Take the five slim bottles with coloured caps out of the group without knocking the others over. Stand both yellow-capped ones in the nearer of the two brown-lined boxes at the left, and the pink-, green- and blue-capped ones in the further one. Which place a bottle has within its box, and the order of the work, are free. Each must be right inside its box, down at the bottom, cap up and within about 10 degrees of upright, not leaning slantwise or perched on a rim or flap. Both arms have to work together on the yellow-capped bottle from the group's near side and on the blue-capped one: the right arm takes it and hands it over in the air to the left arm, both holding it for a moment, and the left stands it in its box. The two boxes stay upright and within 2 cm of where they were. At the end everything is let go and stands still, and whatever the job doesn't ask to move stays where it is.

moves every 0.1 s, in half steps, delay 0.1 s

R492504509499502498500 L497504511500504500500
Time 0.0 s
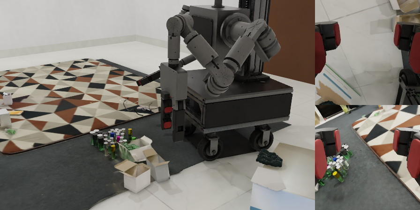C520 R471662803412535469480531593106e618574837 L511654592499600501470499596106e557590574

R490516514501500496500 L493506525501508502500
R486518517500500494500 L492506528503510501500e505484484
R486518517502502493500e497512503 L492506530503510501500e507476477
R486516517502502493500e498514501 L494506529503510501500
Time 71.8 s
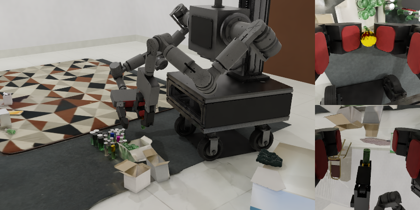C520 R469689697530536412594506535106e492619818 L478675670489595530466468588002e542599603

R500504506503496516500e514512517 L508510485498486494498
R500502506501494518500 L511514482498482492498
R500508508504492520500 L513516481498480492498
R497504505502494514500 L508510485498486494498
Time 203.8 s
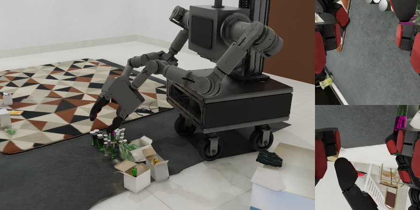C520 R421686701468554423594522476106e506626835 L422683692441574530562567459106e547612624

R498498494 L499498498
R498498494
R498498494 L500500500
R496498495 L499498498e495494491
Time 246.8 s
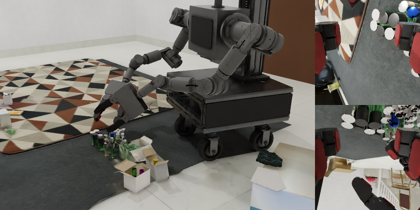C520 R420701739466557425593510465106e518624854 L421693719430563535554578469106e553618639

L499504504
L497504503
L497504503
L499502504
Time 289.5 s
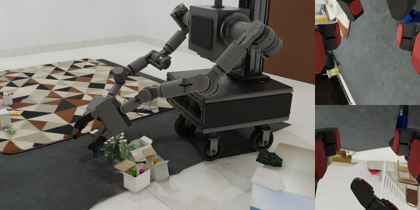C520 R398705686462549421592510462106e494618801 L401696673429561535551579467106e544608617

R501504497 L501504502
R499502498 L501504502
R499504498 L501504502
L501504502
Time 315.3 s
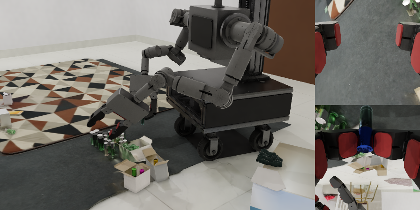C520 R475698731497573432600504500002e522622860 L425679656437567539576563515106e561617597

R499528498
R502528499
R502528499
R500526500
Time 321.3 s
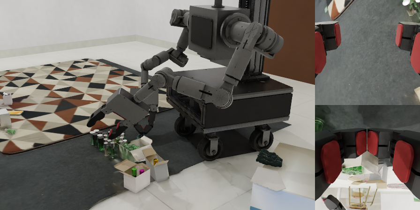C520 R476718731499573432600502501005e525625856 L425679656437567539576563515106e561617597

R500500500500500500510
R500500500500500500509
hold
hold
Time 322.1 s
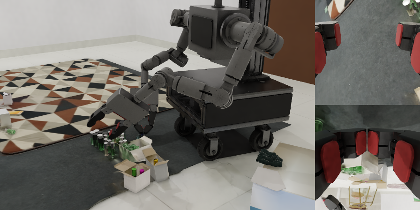C520 R476718731499573432600502501005e525625856 L425679656437567539576563515106e561617597

R500500500500500500510
R500500500500500500509
R500500500500500500510
hold
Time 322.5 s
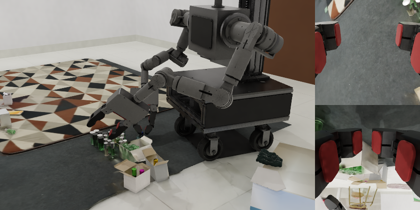C520 R476718731499573432600502501021e525625856 L425679656437567539576563515106e561617597

hold
hold
R500500500500500500507
R500500500500500500510
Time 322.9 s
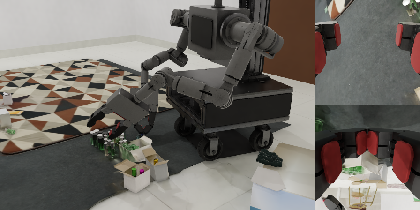C520 R476718731499573432600502501006e525625856 L425679656437567539576563515106e561617597

R500500500500500500510
R500500500500500500508
hold
hold
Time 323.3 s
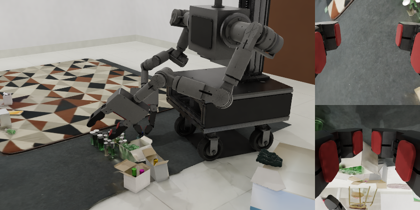C520 R476718731499573432600503501017e525625856 L425679656437567539576563515106e561617597

hold
hold
R500500500500500500509
R500500500500500500510
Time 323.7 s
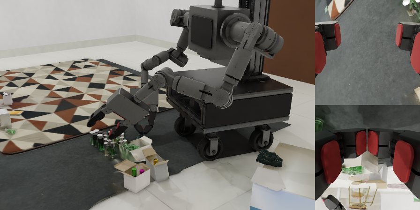C520 R476718731499573432600503501005e525625856 L425679656437567539576563515106e561617597

R500500500500500500510
hold
hold
hold
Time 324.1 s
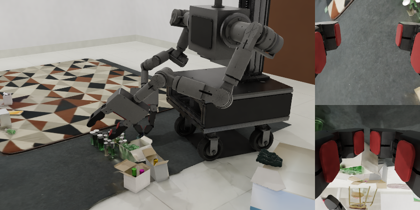C520 R476718731499573432600503501010e525625856 L425679656437567539576563515106e561617597

R500500500500500500505
R500500500500500500510
R500500500500500500510
hold
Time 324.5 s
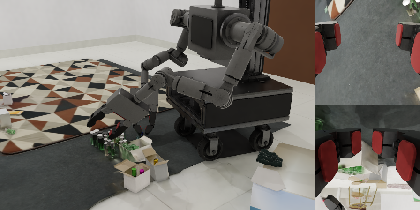C520 R476718731499573432600503501020e525625856 L425679656437567539576563515106e561617597

hold
hold
R500500500500500500505
hold
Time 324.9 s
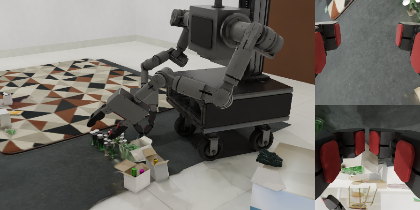C520 R476718731499573432600503501008e525625856 L425679656437567539576563515106e561617597

R500500500500500500508
R498500501500500500510
R500500500500500500510
R500500500500500500507
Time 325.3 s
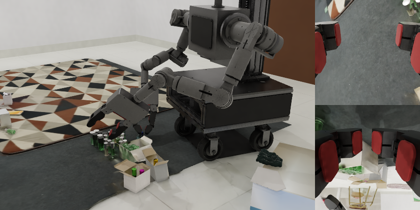C520 R476718731499573432600503501020e525625856 L425679656437567539576563515106e561617597

hold
hold
hold
R500500500500500500506
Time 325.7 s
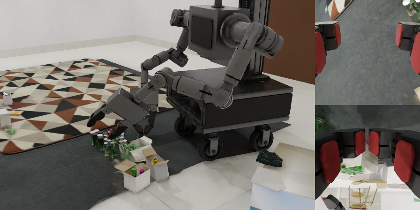C520 R476718731499573432600503501006e525625856 L425679656437567539576563515106e561617597

R500500500500500500510
R500500500500500500510
hold
hold
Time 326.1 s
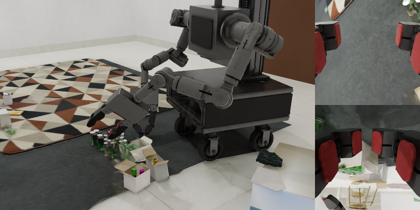C520 R476718731499573432600503501018e525625856 L425679656437567539576563515106e561617597

hold
R500500500500500500505
R500500500500500500509
R500500500500500500510
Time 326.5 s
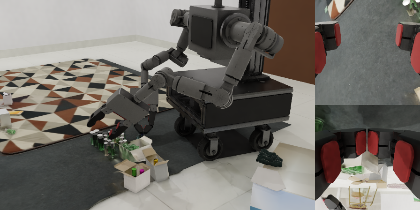C520 R476718731499573432600503501006e525625856 L425679656437567539576563515106e561617597

R500500500500500500510
R500500500500500500510
R500500500500500500505
hold
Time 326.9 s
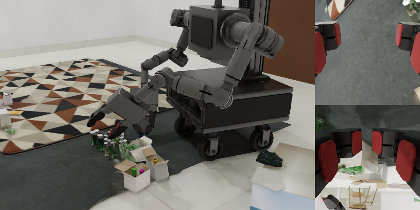C520 R476718731499573432600503501016e525625856 L425679656437567539576563515106e561617597

hold
R500500500500500500508
R500500500500500500510
R500500500501500502510
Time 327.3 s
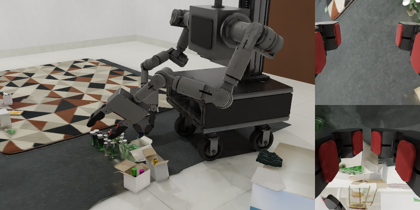C520 R476718731499573432600503501019e525625856 L425679656437567539576563515106e561617597

hold
hold
hold
hold
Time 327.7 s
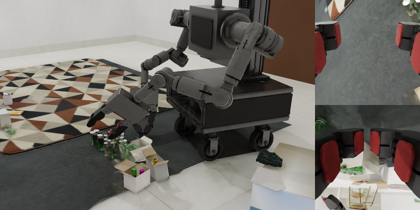C520 R475718732498574432600504501014e525625856 L425679656437567539576563515106e561617597

hold
R500500500500500500505
R500500500500500500509
R500500500500500500510
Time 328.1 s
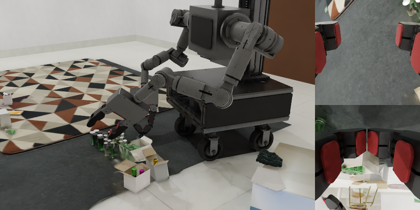C520 R475718731498574432600503501006e525625856 L425679656437567539576563515106e561617597

R500500500500500500510
R500500500500500500509
R500500500500500500509
hold
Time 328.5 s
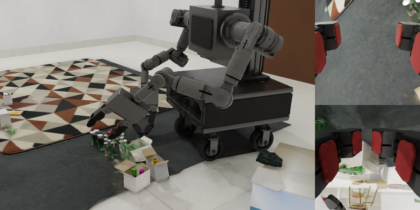C520 R475718731498574432600503501021e525625856 L425679656437567539576563515106e561617597

hold
hold
hold
R500500500500500500506
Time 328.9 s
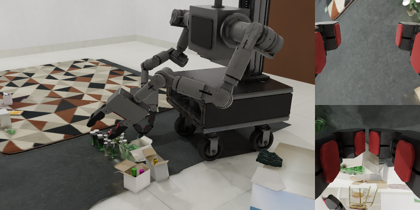C520 R475718731498574432600503501005e525625856 L425679656437567539576563515106e561617597

R500500500500500500510
R500500500500500500509
hold
hold
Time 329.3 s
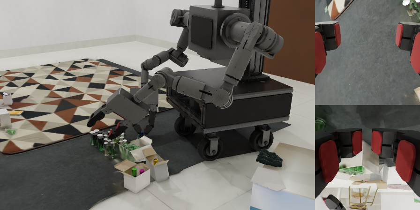C520 R475718731498574432600503501017e525625856 L425679656437567539576563515106e561617597

hold
hold
R500500500500500500506
R500500500500500500509
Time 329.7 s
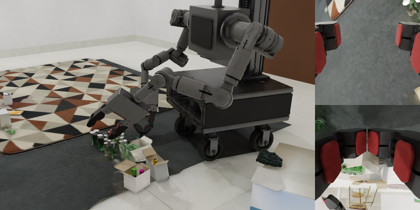C520 R475718731498574432600503501004e525625856 L425679656437567539576563515106e561617597

R500500500500500500510
R500500500500500500510
R500500500500500500510
hold
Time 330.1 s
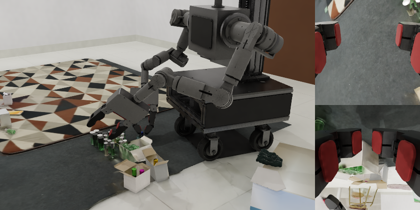C520 R475718731498574432600503501020e525625856 L425679656437567539576563515106e561617597

hold
hold
R500500500500500500508
R500500500500500500510
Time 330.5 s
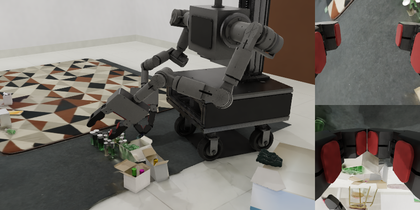C520 R475718731498574432600503501007e525625856 L425679656437567539576563515106e561617597

R500500500500500500509
hold
hold
hold
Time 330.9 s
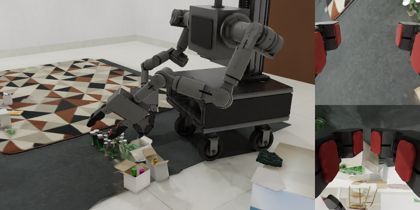C520 R475718731498574432600503501014e525625856 L425679656437567539576563515106e561617597

hold
R500500500500500500506
R500500500500500500509
R500500500500500500510
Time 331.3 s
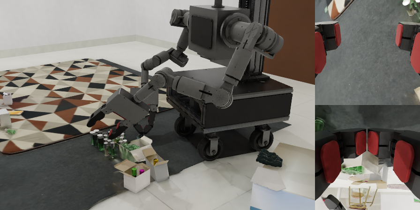C520 R476718731498574432600503501006e525625856 L425679656437567539576563515106e561617597

R500500500500500500510
R500500500500500500508
hold
hold
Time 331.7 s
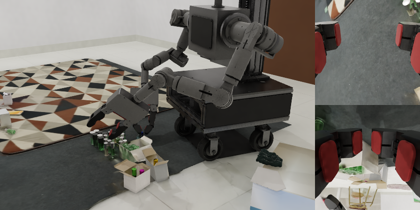C520 R476718731498574432600503501015e525625856 L425679656437567539576563515106e561617597

hold
R500500500500500500507
R500500500500500500509
R500500500500500500510
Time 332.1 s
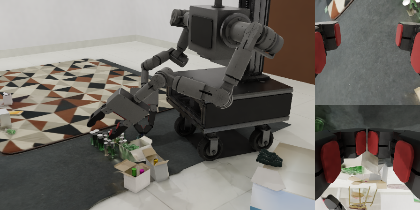C520 R476718731498574432600503501006e525625856 L425679656437567539576563515106e561617597

R500500500500500500510
R500500500500500500510
R500500500500500500510
hold
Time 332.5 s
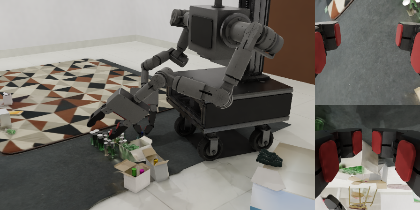C520 R476718731498574432600503501020e525625856 L425679656437567539576563515106e561618597

hold
hold
hold
R500500500500500500505
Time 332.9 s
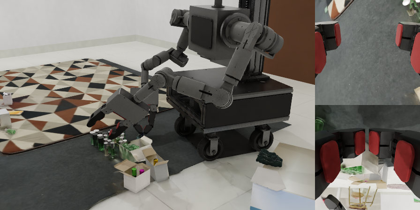C520 R476718731498574432600503501007e525625856 L425679656437567539576563515106e561618597

R500500500500500500507
R500500500500500500510
R500500500500500500510
hold
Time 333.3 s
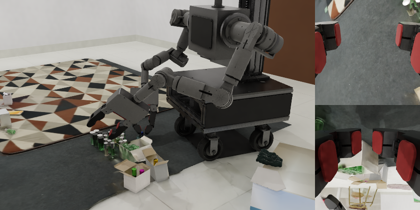C520 R476718731498574432600503501021e525625856 L425679656437567539576563515106e561618597

hold
hold
hold
R500500500500500500506
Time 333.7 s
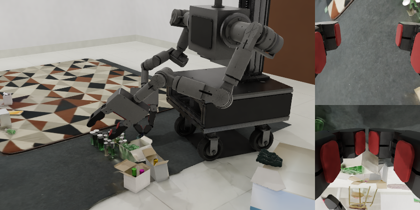C520 R476718731498573432600503501006e525625856 L425679656437567539576563515106e561618597

R500500500500500500510
R500474500500500500537
R500450500500500500537
R502436499500500500540
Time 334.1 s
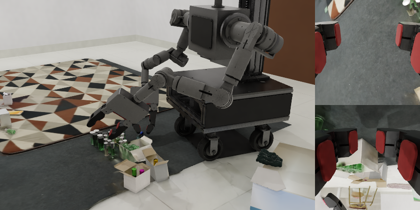C520 R476714731498573432600503501038e525625856 L425679656437567539576563515106e561618597

R499432503500500500540
R499444503500500500540
R499460503500500500540
R501480502500500500518
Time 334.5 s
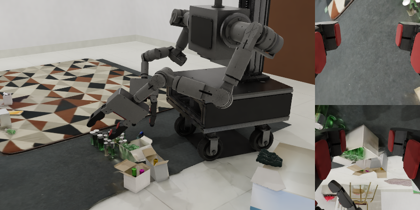C520 R476702731498573432600503500099e523623859 L425679656437567539576563515106e561618597

R501496502
R500500500500500500507
hold
hold
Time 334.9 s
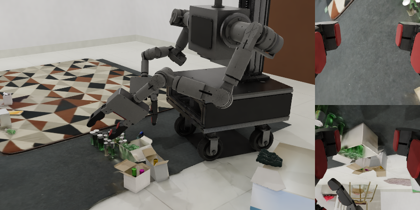C520 R476700731498573432600503501106e523623859 L425679656437567539576563515106e561618597

Re497500499
R500502500501502497500e497500499
R498502501501504496500e497500497
R499502503500508494500e499502498
R501502502501510489500e499502498
R499502503502512487500e498502494
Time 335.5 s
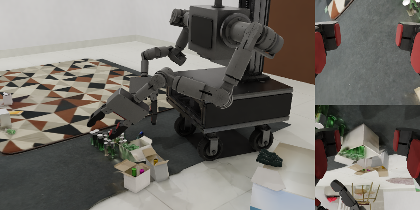C520 R476701731498573432600499497106e522623859 L425679656437567539576563515106e561618597

R499502503502516487500e501502496
R499502503502518485500e503502497
R499504504501520483500e501502496
R499504504502522480500e501504496
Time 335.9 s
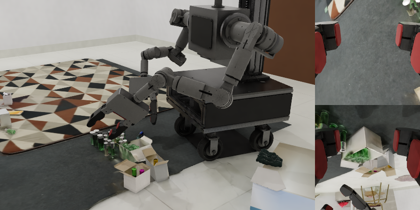C520 R475701732498574433598489485106e522623858 L425679656437567539576563515106e561618597

R497504503502524480500e500504494
R499504504502526479500e500504494
R497504505504528478500e500504494
R497506505503530476500e500504492
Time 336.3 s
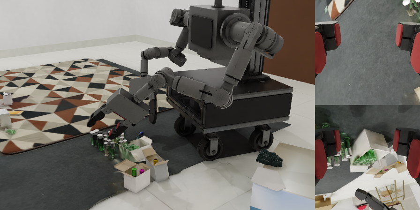C520 R475702733498576435591475467106e523624857 L425679656437567539576563515106e561618597

R498506507502530474500e502506493
R496504508502532474500e501506491
R496504508502534474500e502504493
R496506508502536474500e502504493
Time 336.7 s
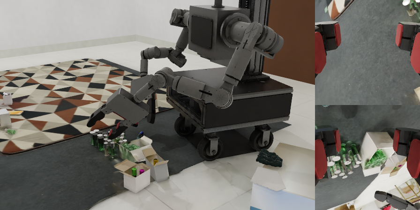C520 R474703734498577437575460448106e523625855 L425679656437567539576563515106e561618597

R498506507504538472500e501506491
R496506508504538472500e499506490
R497506509504540472500e501506491
R494504508502542472500e501506491
